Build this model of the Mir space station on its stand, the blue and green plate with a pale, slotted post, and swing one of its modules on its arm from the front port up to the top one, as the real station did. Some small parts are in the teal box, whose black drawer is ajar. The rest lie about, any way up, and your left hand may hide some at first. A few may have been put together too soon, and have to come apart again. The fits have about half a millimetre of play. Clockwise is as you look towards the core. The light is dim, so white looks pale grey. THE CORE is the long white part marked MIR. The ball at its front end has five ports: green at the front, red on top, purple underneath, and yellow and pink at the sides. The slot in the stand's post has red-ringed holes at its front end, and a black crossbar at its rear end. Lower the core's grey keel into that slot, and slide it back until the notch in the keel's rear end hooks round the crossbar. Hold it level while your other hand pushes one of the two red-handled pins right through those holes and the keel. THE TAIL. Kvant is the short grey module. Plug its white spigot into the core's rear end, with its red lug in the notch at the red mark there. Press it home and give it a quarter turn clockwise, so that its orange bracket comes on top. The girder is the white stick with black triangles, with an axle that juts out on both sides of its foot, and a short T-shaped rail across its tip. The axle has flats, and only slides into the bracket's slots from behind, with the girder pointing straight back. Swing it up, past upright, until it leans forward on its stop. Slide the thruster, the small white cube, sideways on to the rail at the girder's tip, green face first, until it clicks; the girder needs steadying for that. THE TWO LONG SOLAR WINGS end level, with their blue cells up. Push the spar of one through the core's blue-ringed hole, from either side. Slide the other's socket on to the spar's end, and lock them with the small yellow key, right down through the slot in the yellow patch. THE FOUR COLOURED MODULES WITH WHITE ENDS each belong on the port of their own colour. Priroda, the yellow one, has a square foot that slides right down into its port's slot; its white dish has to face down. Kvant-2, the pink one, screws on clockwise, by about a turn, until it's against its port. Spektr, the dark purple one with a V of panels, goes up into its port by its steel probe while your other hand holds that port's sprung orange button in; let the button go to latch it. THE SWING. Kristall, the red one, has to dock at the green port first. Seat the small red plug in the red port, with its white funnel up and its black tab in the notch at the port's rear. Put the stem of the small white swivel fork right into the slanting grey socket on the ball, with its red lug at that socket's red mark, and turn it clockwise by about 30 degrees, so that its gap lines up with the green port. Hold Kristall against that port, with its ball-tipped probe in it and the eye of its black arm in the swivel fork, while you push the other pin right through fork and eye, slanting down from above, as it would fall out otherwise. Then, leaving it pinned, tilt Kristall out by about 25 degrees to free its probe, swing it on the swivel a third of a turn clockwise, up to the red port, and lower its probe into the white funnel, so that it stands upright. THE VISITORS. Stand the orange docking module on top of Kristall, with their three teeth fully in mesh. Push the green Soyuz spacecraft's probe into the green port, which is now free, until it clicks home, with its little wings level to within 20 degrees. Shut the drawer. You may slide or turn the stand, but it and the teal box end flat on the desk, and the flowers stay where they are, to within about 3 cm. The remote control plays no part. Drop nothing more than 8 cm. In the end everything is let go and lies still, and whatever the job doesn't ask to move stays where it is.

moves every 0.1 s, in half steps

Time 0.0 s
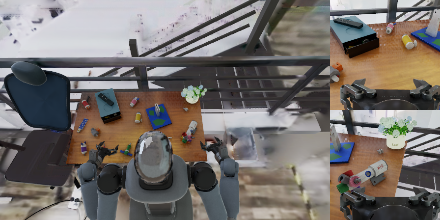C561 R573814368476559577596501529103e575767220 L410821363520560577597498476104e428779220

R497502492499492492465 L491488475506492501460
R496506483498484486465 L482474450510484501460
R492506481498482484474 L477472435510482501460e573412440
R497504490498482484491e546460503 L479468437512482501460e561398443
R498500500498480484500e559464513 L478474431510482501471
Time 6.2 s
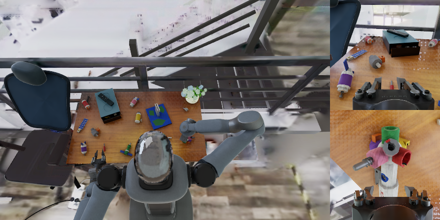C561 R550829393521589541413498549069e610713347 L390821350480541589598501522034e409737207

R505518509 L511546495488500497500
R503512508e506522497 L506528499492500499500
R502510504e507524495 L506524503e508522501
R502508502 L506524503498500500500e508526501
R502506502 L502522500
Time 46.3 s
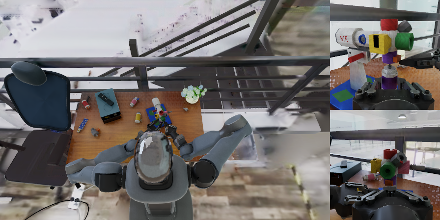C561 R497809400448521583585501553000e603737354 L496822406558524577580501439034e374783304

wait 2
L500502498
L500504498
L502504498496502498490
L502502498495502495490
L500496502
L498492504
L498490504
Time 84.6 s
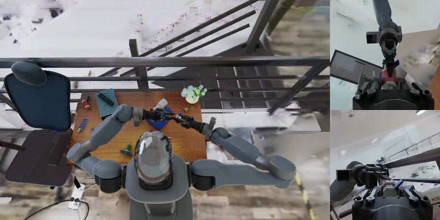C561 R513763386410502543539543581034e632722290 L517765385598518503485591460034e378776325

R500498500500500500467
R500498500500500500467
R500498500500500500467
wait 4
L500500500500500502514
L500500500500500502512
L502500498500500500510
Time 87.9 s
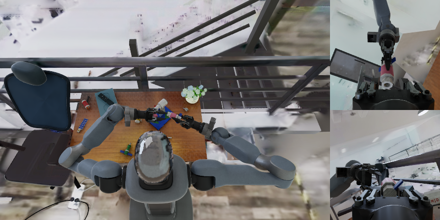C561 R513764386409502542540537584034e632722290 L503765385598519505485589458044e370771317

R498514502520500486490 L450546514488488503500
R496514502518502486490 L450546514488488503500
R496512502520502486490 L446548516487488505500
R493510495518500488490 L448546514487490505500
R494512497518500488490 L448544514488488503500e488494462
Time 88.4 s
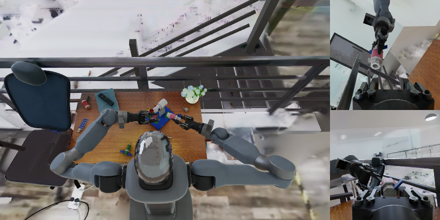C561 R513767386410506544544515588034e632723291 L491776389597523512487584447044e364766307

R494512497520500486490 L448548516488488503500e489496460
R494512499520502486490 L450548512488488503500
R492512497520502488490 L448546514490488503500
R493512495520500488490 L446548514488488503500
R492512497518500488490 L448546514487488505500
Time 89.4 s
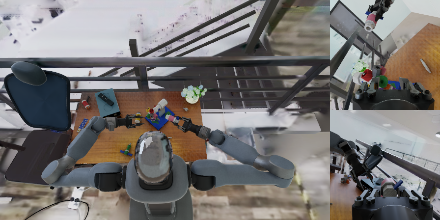C561 R511773385413512548543469585034e632723291 L465800395591532525495570429044e360761294

R494512499518502488490 L446546514490488503500
R492512497522502486490 L469526510494494501500
R493516495528500481490 L489508505
R493516495528500481490
R492516497528502481490 Le505512495
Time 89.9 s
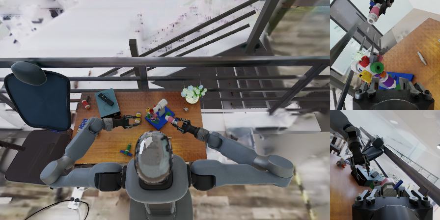C561 R510777385416514553536442573034e632725292 L460804396590534527497567426044e359760293

R490518497528502481490 Le505514495
R490516497528500481490
R492516497529500479490
R492516497528502481490
R491516495530502481490
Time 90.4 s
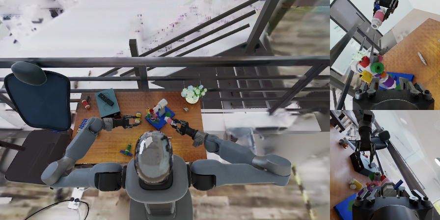C561 R508781385419515557524420555034e632727294 L460804396590534527497567426044e360762293

R491518495528500481490
R490516497528500481490
R492514499530502481490
R492516497528502481490
R493518495528500481490 Le505512495
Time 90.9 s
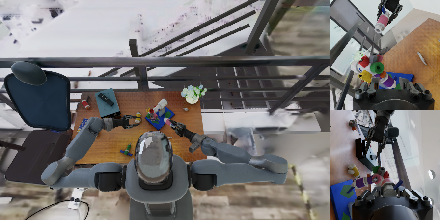C561 R507786385423513562505404527034e631732296 L460804396590534527497567426044e360762293

R492516497530500481490 Le505514495
R494518499531502479490
R494518497528502481490
R494516497528502481490
R494518499529502479490e496534498
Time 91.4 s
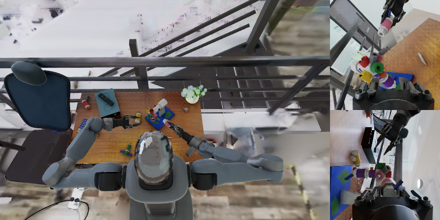C561 R505790384426510566486401499034e630738298 L460804396590534527497567426044e360763292

R494520497529500479490e494536497
R496520498528502481490
R496520500530502481490
R494520497528502481490
R496522500529502479490 Le505512495
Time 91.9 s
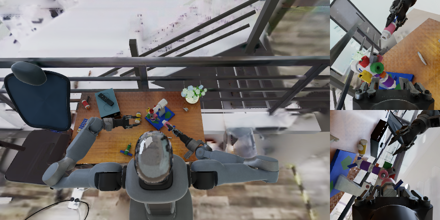C561 R504795384428505569469409474034e629745299 L460804396590534527497567426044e360763292

R494520497529502479490 Le507514495
R496520500529502479490
R494520499529500479490
R494520499531500479490e489538489
R491514507518502488490e489540487
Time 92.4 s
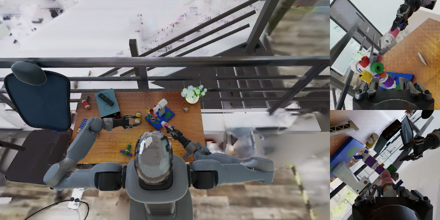C561 R502800384428500570451429450034e627753299 L460804396590534527497567426044e361765292

R490508513
R486500513502500500490
R487498509
R491498509
R489498509e491524487 Le507512495
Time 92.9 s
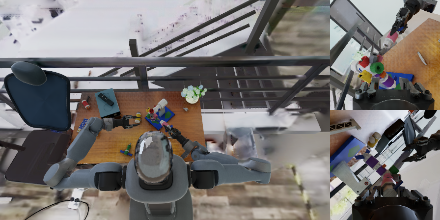C561 R499800387429500570450430449034e625757299 L460804396590534527497567426044e361765292

R491498509502500500490e490526485 Le507514495
R493500507
R493502505
R496500502
hold
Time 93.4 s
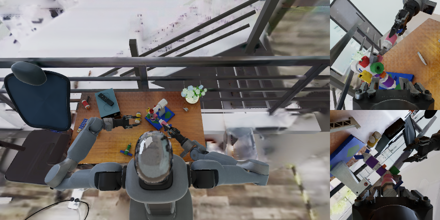C561 R498801388429499570450430449034e624761298 L460804396590534527497567426044e362767291

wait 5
R496498504
R491498507
R493498507
R495500507
R493500507e493518489
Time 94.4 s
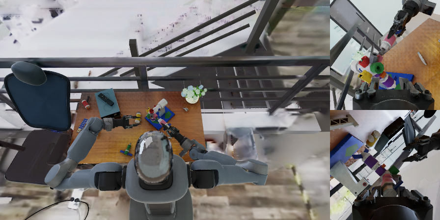C561 R497800389429499570451430449034e623762298 L460804396590534527497567426044e362767291

R491500509e491522487
R495502505
R500500500
R500500500
hold
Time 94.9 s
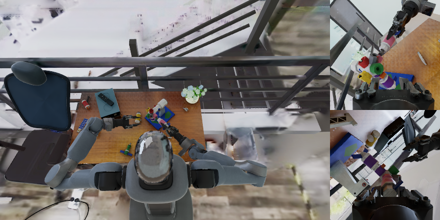C561 R496800390429499570451430448034e622765297 L460804396590534527497567426044e362767291

hold
hold
R500500498
R502502496
R500502498
R498502498
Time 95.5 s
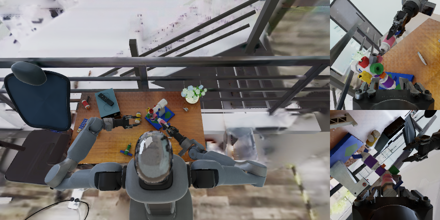C561 R496800390429499570450430449034e622765296 L460804396590534527497567426044e362767291

R496502502e493514487
R496502504e492518485
R496502504
R495502505
R493502507
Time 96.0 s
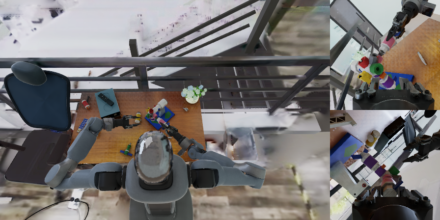C561 R495800391429499570450430449034e621768295 L460804396590534527497567426044e362767291

R491500509
R493500507
R495500505e493514493
R496502504e493514491
R500500500
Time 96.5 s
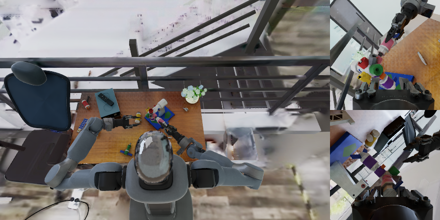C561 R493800392429499570451430449034e619771294 L460804396590534527497567426044e362767291

R500500500
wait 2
R500500498
R500502498
R500502498500504500490
hold
R496500500
R496500502
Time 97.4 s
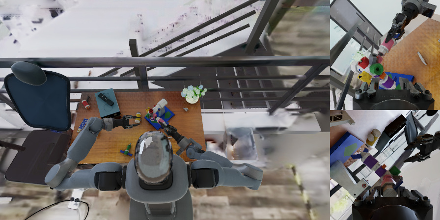C561 R493800392430499572449430450034e619772294 L460804396590534527497567426044e362767291

R496500502
R496502502e493512491
R496502504e491514489
R496502504
R496500502
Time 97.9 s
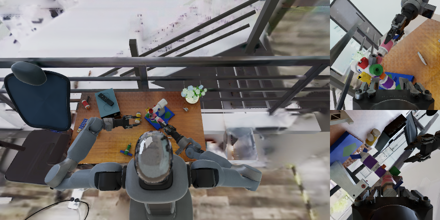C561 R492800393430499571449430450034e617774293 L460804396590534527497567426044e362767291

R496500502
R500500500
hold
R502500498
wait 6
R498500500488500513490
R498500500477500524490
R498500500473500527490
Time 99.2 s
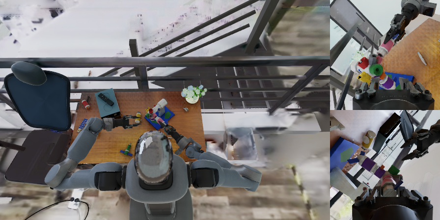C561 R492800393430499572458419458034e617774292 L460804396590534527497567426044e362767291

R498500500473500527490
R498500500474500529490
R498500500474500529490
R498502500473498527490
R498500500473498527490
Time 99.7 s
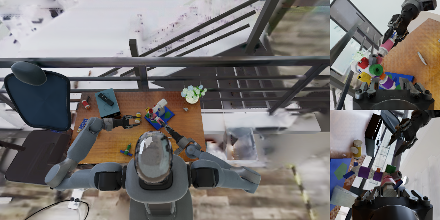C561 R491800393430499572479405479034e616776290 L460804396590534527497567426044e362767291

R498500500473500527490
R498500500472500529490
R498498500474500529490
R498500500475500527490
R498500500473500527490
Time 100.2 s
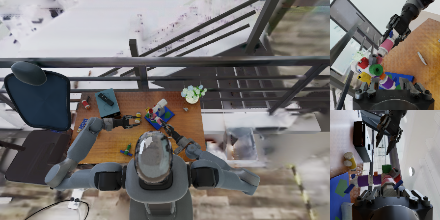C561 R491800393431499572508400506034e614778288 L460804396590534527497567426044e362767291

R498500500472500529490e488514480
R498498498474500529490e488514480
R498502498473498527490
R498500500473498527490
R498498500475500527490
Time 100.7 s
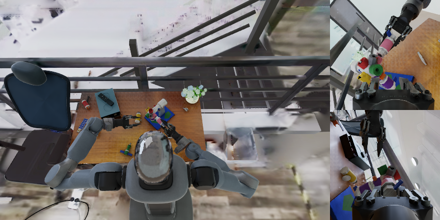C561 R492799393431499572533411531034e613780284 L460804396590534527497567426044e362767291

R498500500474500529490
R498500500472500529490
R498500500473500527490
R498498500475498527490
R498498500474498529490
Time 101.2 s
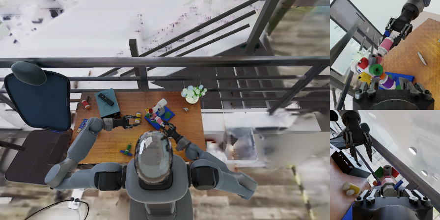C561 R492799394431499572554433551034e611782282 L460804396590534527497567426044e362767291

R498500500472500529490e486514482
R496500500473500527490e486514482
R498498500475500527490
R498498500475500527490
R498498500472498529490
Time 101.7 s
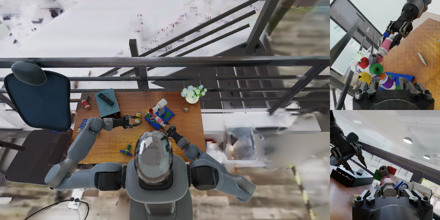C561 R492799394431500572566460563034e609784279 L460804396590534527497567426044e362767291

R498496500472498529490
R498498500475500527490
R498498500474500529490
R498496500474500529490
R498498500475500527490
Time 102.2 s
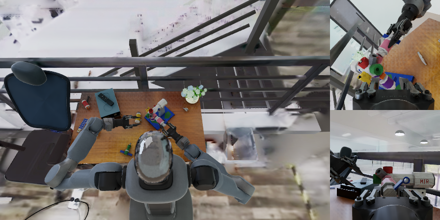C561 R492799394431500572572499569034e607785278 L460804396590534527497567426044e362767291

R498496500474500529490e486512482
R498496500472500529490e484512482
R498498500473500527490
R498496500475498527490
R498496500474498529490
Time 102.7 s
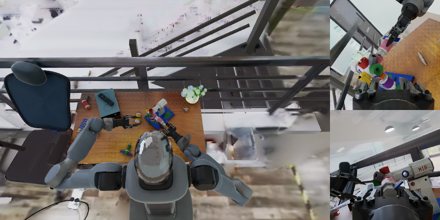C561 R492799394431500572567535565034e604787275 L460804396590534527497567426044e362767291

R500498500474500529490
R500498500475500527490
R498498500475500527490
R498496500474500529490e480512482
R498496500474500529490e478514481
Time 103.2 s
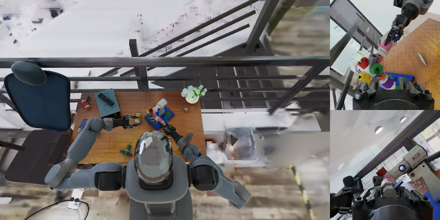C561 R492800395431500572556564554034e602789272 L460804396590534527497567426044e362767291

R500498500472500529490
R500498500472500529490
R500496500475500527490
R500496500475500527490
R498498500474500529490
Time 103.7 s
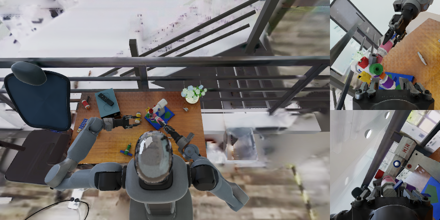C561 R492800395430501572536587534034e599791269 L460804396590534527497567426044e362767291

R498498502474500529490
R500498500472500529490
R500498500484500516490
Re489506491
Re491506493
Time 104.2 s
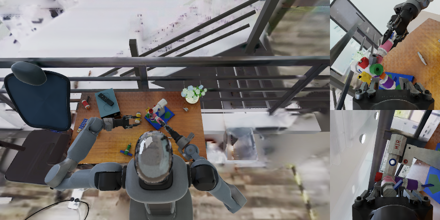C561 R492800395430500572519596518034e595792267 L460804396590534527497567426044e362767291

hold
hold
hold
R500498500502500500540
R500498500502500500540
R500500502500500500540
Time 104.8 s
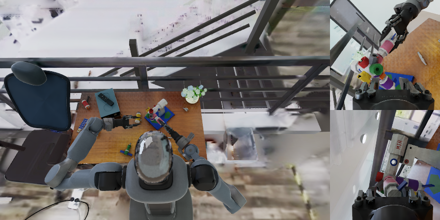C561 R492799395430500572519596519056e595793266 L460804396590534527497567426044e362767291

R500502502500500500528
R500502502500500500514
R500502500500500500507
R502502500
hold
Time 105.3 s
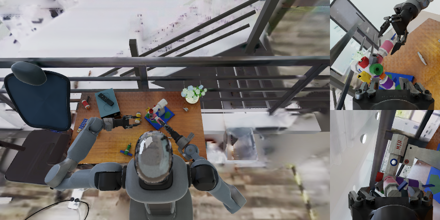C561 R492799395430500572519596519084e595793266 L460804396590534527497567426044e362767291

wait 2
R500502500530500467500
R500502500562502435500
R498498500571500426500
R496498500571498426500
R500496502571498426500e518490520
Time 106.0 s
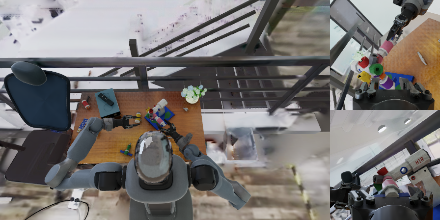C561 R492799395430501572564545562084e602789272 L460804396590534527497567426044e362767291

R500498500571500426500e513492514
R502500502573500428500
R498498500573498428500
R500502502571500426500
R500500502571500426500
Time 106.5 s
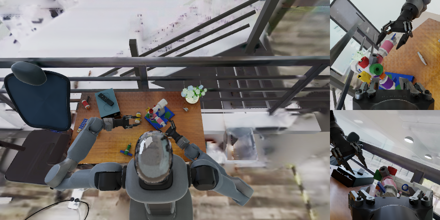C561 R491799394431501572566460564084e605786276 L460804396590534527497567426044e362767291

R500498502571500426500e509494511
R500496502573500426500e509494511
R500494500573500428500
R498496500571500428500
R498498500571500428474
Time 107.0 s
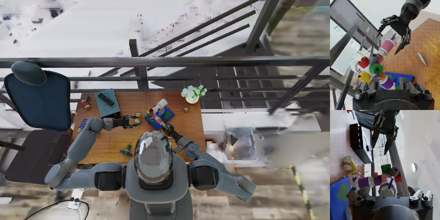C561 R491800394431501573505400506081e609783281 L460804396590534527497567426044e362767291

R498496500571498428474
R498496500541498458460
R498498500509500489460
R498500500500500500460
R498498500502500500463
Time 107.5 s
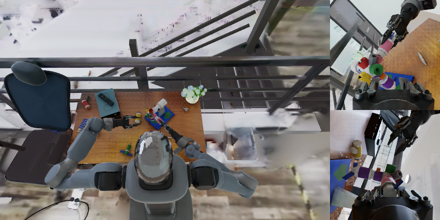C561 R491800394431501573480404482034e612781284 L460804396590534527497567426044e362767291

R498498498502500500467
R498498498500500500467
R498498500500498502467
hold
hold
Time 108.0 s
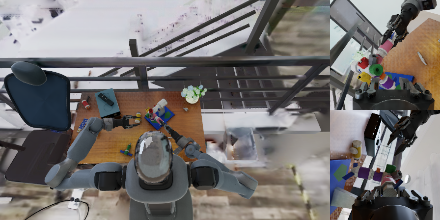C561 R491800394431500572481404482034e612781284 L460804396590534527497567426044e362767291

hold
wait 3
R498498500489500511490
R498500500477500522490
R500498498475500527490
R500498498475500527490
